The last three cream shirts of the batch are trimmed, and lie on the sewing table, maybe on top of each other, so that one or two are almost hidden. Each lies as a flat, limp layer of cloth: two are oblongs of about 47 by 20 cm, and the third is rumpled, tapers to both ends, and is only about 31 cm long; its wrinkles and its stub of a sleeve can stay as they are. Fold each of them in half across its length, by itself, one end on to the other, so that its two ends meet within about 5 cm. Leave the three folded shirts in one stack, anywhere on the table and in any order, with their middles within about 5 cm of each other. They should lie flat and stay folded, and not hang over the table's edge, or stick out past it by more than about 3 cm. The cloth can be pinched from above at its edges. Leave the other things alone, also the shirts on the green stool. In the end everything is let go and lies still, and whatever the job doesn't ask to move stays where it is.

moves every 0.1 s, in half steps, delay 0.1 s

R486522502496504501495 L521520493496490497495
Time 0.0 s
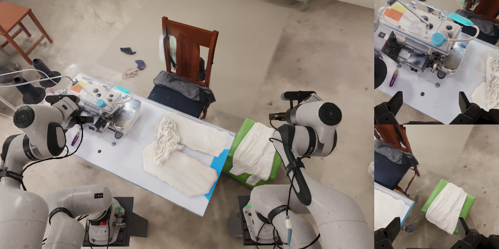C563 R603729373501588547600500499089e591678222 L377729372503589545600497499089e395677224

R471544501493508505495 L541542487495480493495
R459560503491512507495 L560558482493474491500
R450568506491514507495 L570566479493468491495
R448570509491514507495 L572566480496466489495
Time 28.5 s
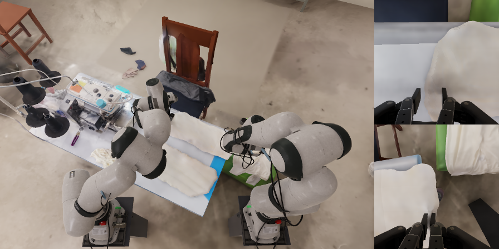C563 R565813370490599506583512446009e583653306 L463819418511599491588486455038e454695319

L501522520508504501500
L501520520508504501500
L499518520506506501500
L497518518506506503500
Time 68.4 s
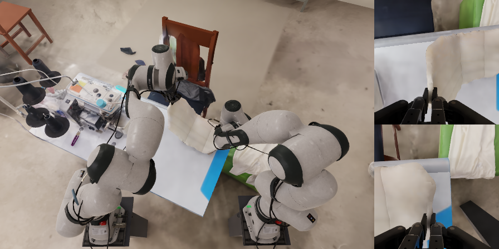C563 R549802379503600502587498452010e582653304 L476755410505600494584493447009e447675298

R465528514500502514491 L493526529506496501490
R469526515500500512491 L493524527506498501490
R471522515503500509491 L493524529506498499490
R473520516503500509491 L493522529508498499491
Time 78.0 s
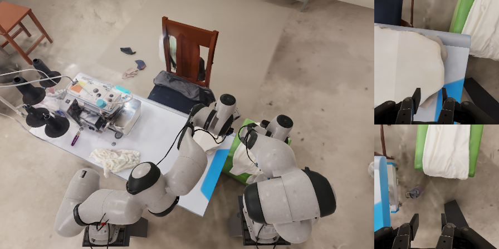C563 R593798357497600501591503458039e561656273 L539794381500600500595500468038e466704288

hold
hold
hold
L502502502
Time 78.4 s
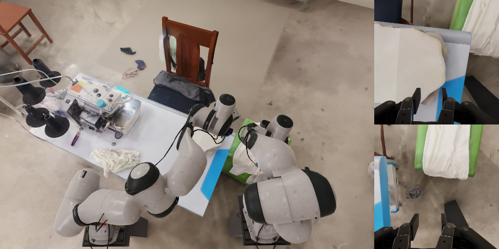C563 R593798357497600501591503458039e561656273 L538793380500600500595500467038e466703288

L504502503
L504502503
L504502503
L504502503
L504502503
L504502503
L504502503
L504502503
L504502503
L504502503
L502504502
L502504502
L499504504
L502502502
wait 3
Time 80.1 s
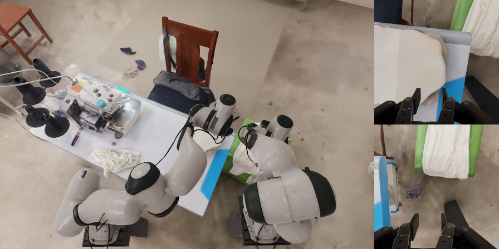C563 R593798357497600501591503458039e561656273 L538794381499600500594501467038e466704288

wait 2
R474500500 L470502495
R447500499 L441504490
R421502499502498500500 L413506485
R433500499 L422500483
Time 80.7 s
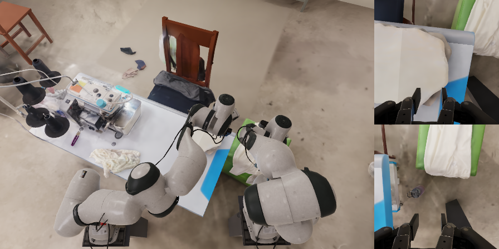C563 R588799357496600501591504458039e561656271 L534795381497600499595502468038e466703287

R431498501 L417496478
R433494501502498498500 L411496475501502492500
R423494501 L399498473503502492500
R439492504 L417498476501502492500
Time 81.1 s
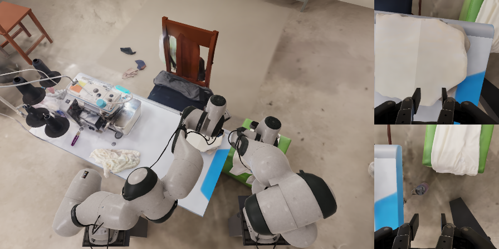C563 R578799356495600501591505460039e561657268 L524796380496600499595503469038e465700282

R432492507 L415498474501502492500
R426492506502498498500 L411500473501502492500
R414494506e483512481 L399500473503502492500
R430494507e483512483 L417500476503502492500
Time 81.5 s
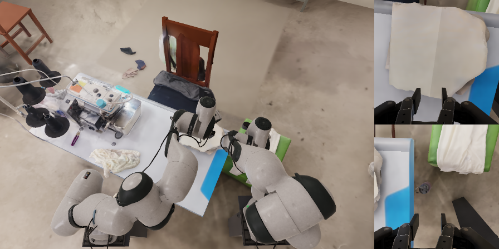C563 R569799356496600502592504461039e561658265 L513796378496600499595504469038e462696277

R428494506 L413502473502504490500
R426494506500500500500 L409502473502504490500
R414494506500498502500 L397504473502504490500
R428494506 L417502474501502492500
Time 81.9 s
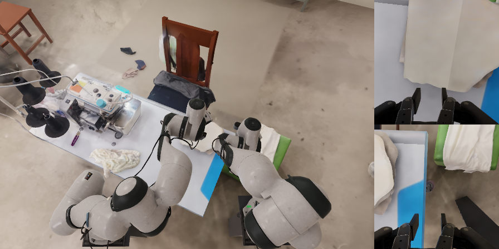C563 R559800356496600502592504462039e559659264 L501796377496600499595503469038e460692272

R422496503 L414504471501502492500
R416498502 L410506471503502492500
R404500502499500504500 L397506473503502492500
R418500503 L415506474503502492500
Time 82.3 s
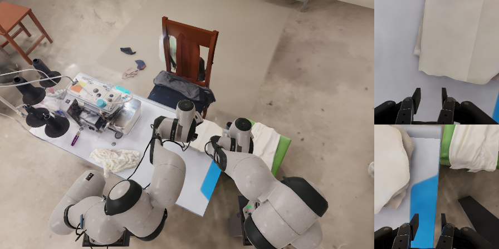C563 R549799356497600502593504463039e559659263 L490797375496600499595503469038e457688269

R416500504499498504500 L411506473501502492500
R414500506e490498521 L407508472503504492500
R406502506e489498527 L395510472503504492500
R423500511 L413508473503502492500
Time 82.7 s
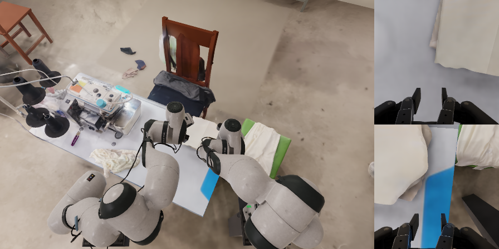C563 R538800355496600502593504465039e558659264 L478797373497600499595503469038e454685266

R421500513501500504500 L412510471501502492500
R418500515 L408510470503502494500
R406502515501498506500 L395510470503502494500
R422500517 L414510471503502494500
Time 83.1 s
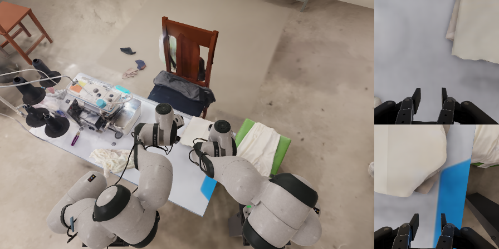C563 R528800354496600502594504466039e556660265 L467798372497600499595502469038e452683265

R420498517 L410512471503504494500
R416498518 L406512470503504494500
R406498519503498505500 L392514470503504494500
R422496519 L409512473503502494500
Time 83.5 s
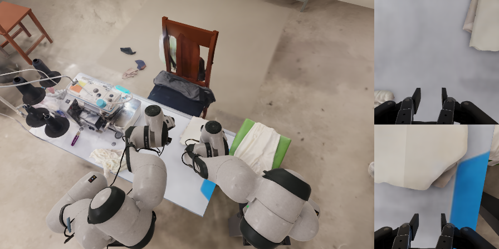C563 R517801353495600501594505467039e553660268 L456798370498600499595502468038e449680263

R418496519 L408514470503502494500
R414496518 L406514470
R404496518503498505500 L393516470
R422494519 L410516471
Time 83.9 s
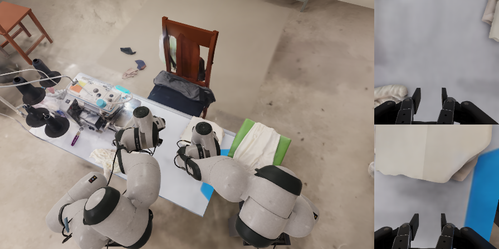C563 R505803352494600501595506468039e549662270 L443799369498600499595501469038e447678263

R421492521 L407516472
R417494523504498503500 L403516472
R407496523 L391518472
R423496522 L409516473
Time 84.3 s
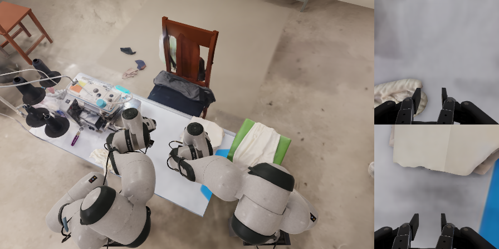C563 R496803352492600501595508470039e547663272 L433800368499600499595501469038e446676264

R419498521 L405518474
R415500520504500501500 L400520477
R403500520 L388520479
R419498521 L406520478
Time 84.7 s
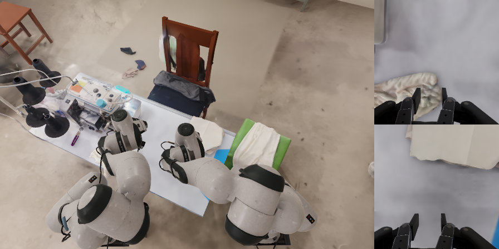C563 R486803352492600501595508471039e542667271 L421801367499600499595501468038e445675266

R415500520504500501500 L404520478501500494500
R411500522 L402522478
R399500520504498503500 L390522478
R415498522 L411522477
